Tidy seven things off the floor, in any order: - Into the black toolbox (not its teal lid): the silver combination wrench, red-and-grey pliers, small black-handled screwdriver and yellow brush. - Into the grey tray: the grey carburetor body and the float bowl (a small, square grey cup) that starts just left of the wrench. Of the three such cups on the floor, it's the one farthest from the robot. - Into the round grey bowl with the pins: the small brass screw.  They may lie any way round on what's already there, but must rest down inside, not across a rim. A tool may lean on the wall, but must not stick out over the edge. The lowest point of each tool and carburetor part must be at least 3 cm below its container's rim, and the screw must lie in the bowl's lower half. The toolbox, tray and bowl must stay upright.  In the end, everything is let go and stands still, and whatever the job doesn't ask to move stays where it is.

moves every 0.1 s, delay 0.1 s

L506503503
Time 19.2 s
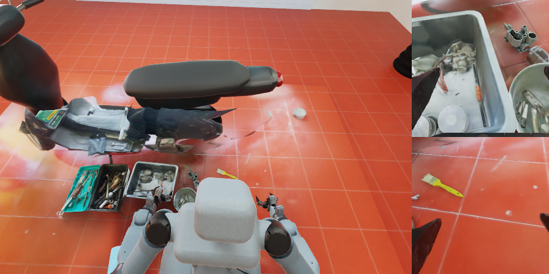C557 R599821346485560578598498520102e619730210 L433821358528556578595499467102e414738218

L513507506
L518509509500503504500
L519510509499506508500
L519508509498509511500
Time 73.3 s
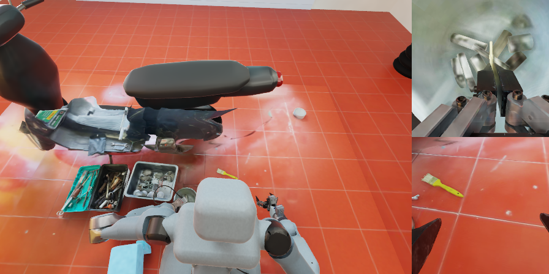C557 R599821346485560578598498520102e619730210 L465861342530588538561512422003e384736278

L501511506
L501509506
L501509506
L502508506
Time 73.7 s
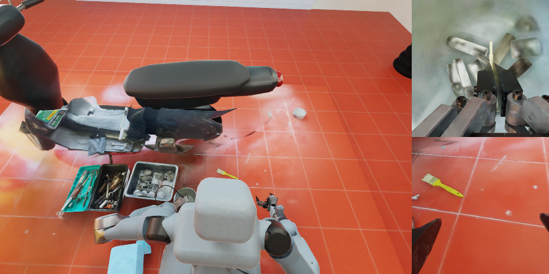C557 R599821346485560578598498520102e619730210 L467865343530588538562512423003e386741278

L501507505
L502507505
L501507505
L502507505501499500498
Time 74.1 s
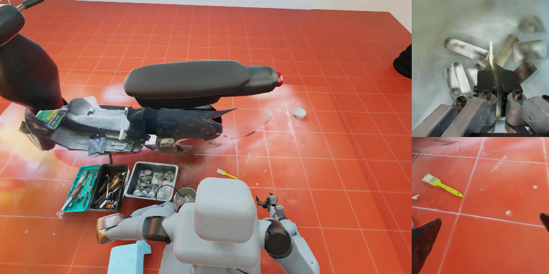C557 R599821346485560578598498520102e619730210 L467868345530588538562512423003e388743279

L501505504
L501503502
hold
hold
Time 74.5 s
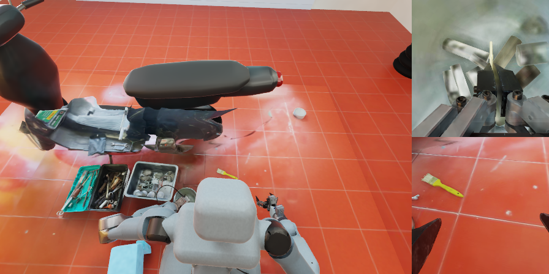C557 R599821346485560578598498520102e619730210 L468870345529588538563512423003e389745279

L500499502
L500499502
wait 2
L500500501500500500514
L500500500500500500514
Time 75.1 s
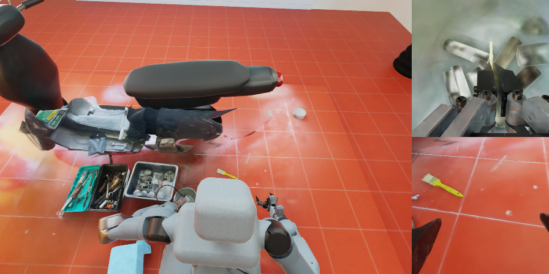C557 R599821346485560578598498520102e619730210 L468870346529587539563513423004e389745279

L500500500500500500512
hold
hold
hold
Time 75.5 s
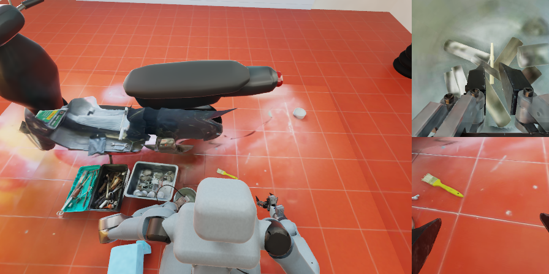C557 R599821346485560578598498520102e619730210 L468870346529587539563513423016e389745279

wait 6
L503492505
L507485511
L513474520500502500500
L515467525499504500500
L518462529499505499500
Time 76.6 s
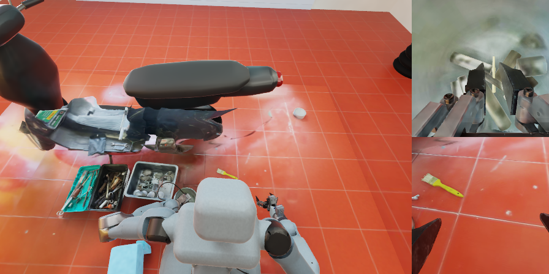C557 R599821346485560578598498520102e619730210 L471864349529588536561512422016e389744281

L519460530499506498500
L520462530498507498507
L519463530499508498507
L520469530499507498505e501494530
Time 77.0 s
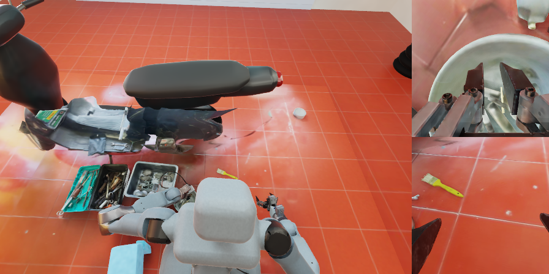C557 R599821346485560578598498520102e619730210 L479850359534589530554508416020e388742289

L519475529499507499500e503496533
L521484527499507499507
L522491526499506499507
L521502522499506499505e512500537
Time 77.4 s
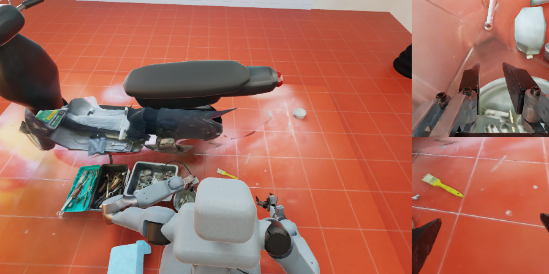C557 R599821346485560578598498520102e619730210 L488841369539589525546505411026e390741301

L520509521499506500500
L518517517498505500500
L517521515498505499500
L513525512499504499500e517506523
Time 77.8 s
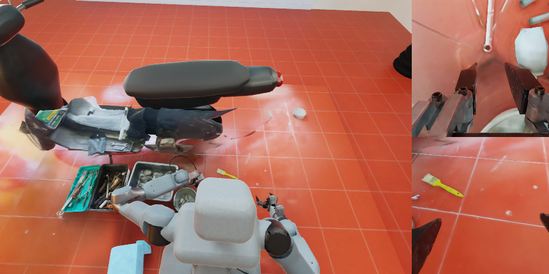C557 R599821346485560578598498520102e619730210 L498845376542589519538502407029e397744312

L511527510499504500500e517505522
L505517506
L504516505499502500500
L506517504
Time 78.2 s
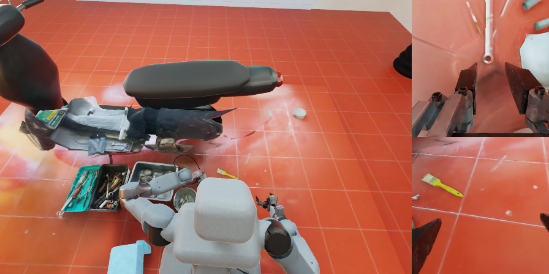C557 R599821346485560578598498520102e619730210 L503854378544588516533500406029e403746319

L506518504499502500500
L503511502e506498511
L501509503e504496511
L502508504
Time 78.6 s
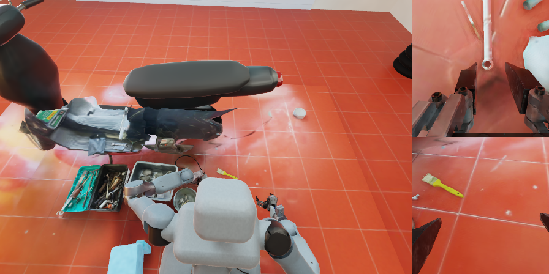C557 R599821346485560578598498520102e619730210 L505859379545588514531499405029e407748322

L503509502500501500500
L503508502
L502507502
L503506502
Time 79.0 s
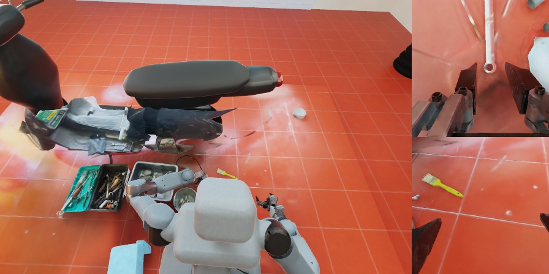C557 R599821346485560578598498520102e619730210 L506862380545588514530499405029e409749324

L502507501
L501506500500501499500e503497508
L500503499e501495507
L498501501
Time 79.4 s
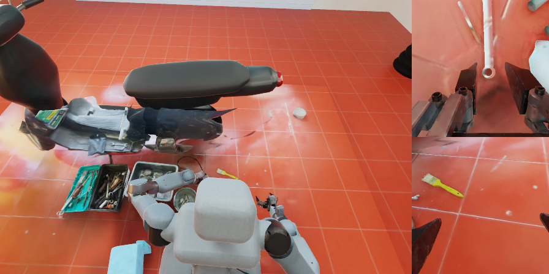C557 R599821346485560578598498520102e619730210 L508864380546588513529499404029e411749325

L499500503
hold
hold
hold
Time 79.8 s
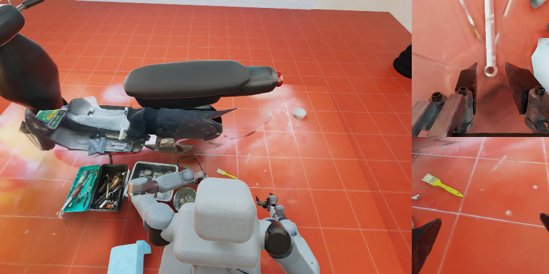C557 R599821346485560578598498520102e619730210 L507865380546588513529499404029e411748326

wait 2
L503507500500499500500
L506515500
L507521499499499500500
L504522499499498501500
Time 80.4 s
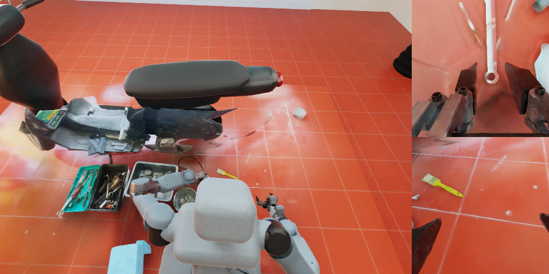C557 R599821346485560578598498520102e619730210 L510868381546588514530499405029e413750326

L503521500
L505519501
L504515501
L501512501
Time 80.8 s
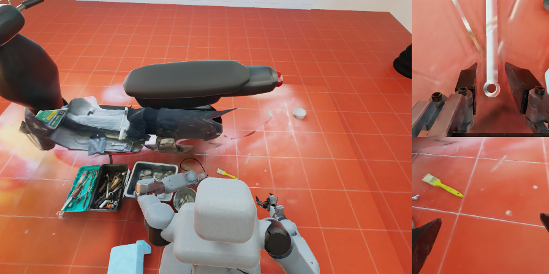C557 R599821346485560578598498520102e619730210 L512875382546588514532499405029e419754327

L500509499500500500490
L500507499500500500490
L499505498500500501473
L499504498500500501478
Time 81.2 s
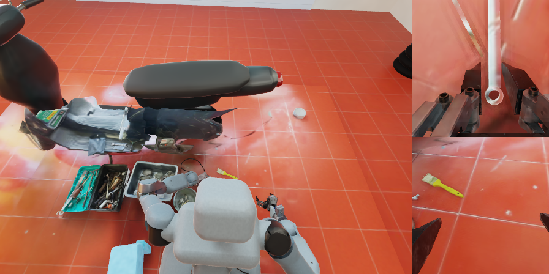C557 R599821346485560578598498520102e619730210 L513877382546588515532499405017e421755327

L497503498499500501488e501498503
L497503497499500501489e500498503
L497503498500500501489
L497503498
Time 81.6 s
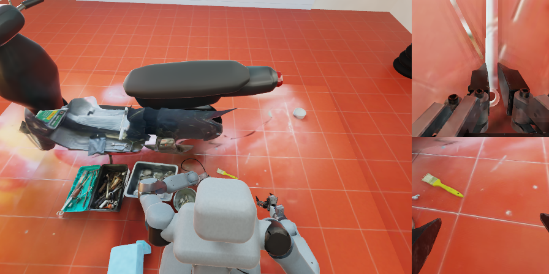C557 R599821346485560578598498520102e619730210 L514877382546588514532499405012e421755328

L498494497
L498485497
L500466499
L503450502
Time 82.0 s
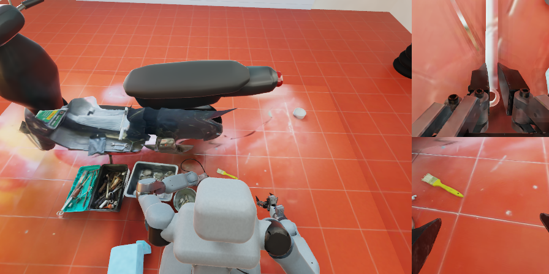C557 R599821346485560578598498520102e619730210 L511873380544589513532499405012e418753328

L505462504
L506484502
L503498499
hold
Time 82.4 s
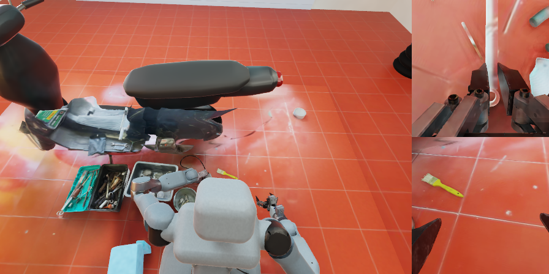C557 R599821346485560578598498520102e619730210 L513863382545588515532500405012e413749328

hold
L496490497
L491480495
L483467495498497499490
L481458495497493498490
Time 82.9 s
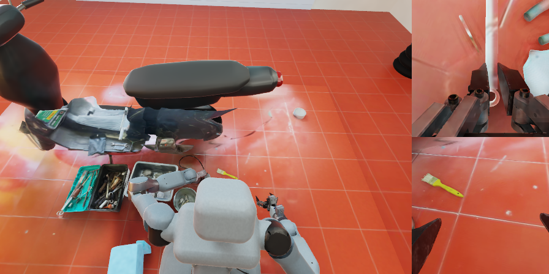C557 R599821346485560578598498520102e619730210 L509859380544589513533498405012e409746326

L474456494497490498490
L470458490497490497490e466469482
L469469488496491498490e470468484
L469477491497492499490
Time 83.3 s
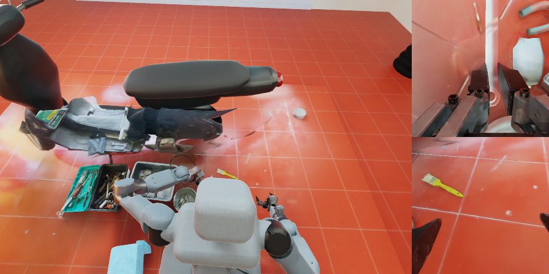C557 R599821346485560578598498520102e619730210 L497844377545588515546492411012e397737320

L473480492497493498490
L470485492497492499490
L469488491497492499490
L471490491497493499490e485476486
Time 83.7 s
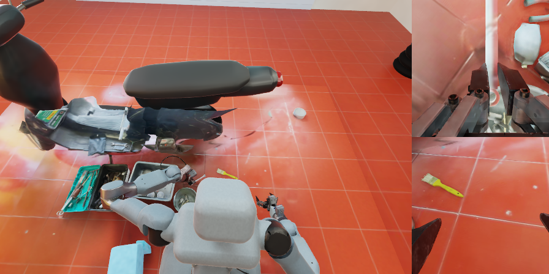C557 R599821346485560578598498520102e619730210 L484837375544588516555487418012e388727313

L469493492497492499490e486476486
L467494493498491499490
L469496493498492500490
L469499491497493500490
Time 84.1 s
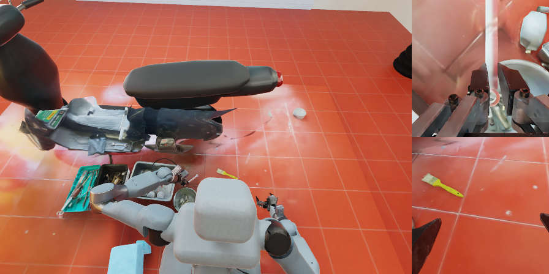C557 R599821346485560578598498520102e619730210 L470834372543589517564483425012e382719307

L469499492497492499490
L469500493497492499490
L468500493497492500490
L466500493498491500490
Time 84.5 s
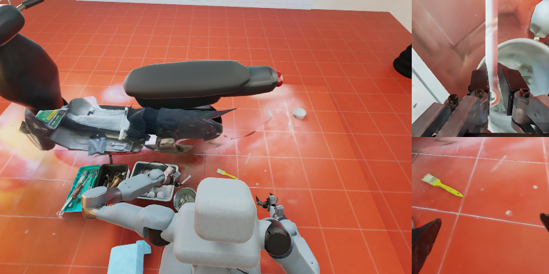C557 R599821346485560578598498520102e619730210 L458834369542589518572479434012e379713300

L467500493498492500490
L468501492497493500490
L466500492498492500490
L467501493498492500490
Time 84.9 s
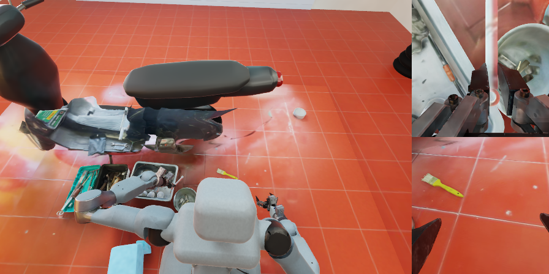C557 R599821346485560578598498520102e619730210 L445834367540589520579477443012e376707295

L467501491498493500490
L466501491498492501490
L466501491498492501490
L467501492498493501490
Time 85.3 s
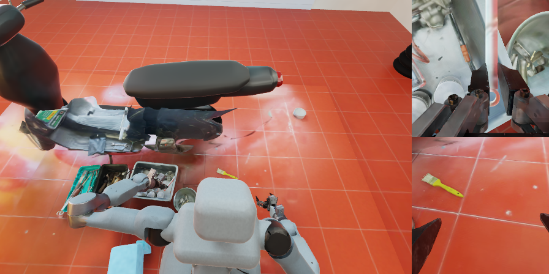C557 R599821346485560578598498520102e619730210 L431834365538590522584476452012e375702290

L465501492498493501490
L467501492499493501490
L467501492499493501490
L465500491499493501490
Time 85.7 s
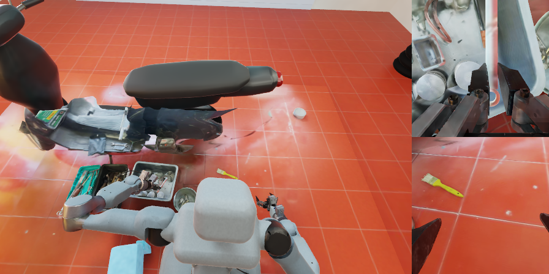C557 R599821346485560578598498520102e619730210 L418834362535591523589476461012e374697287

L466500492499494501490
L466501491499494502490
L465501491500494502490
L467500492500494501490
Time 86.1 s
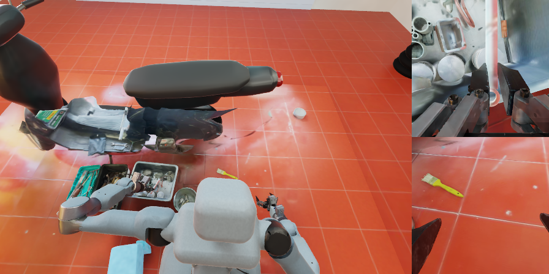C557 R599821346485560578598498520102e619730210 L405834359531592525592477469012e374694284

L466501491499494501490
L464501491500494502490
L466500492500495503490
L466500491500496502490
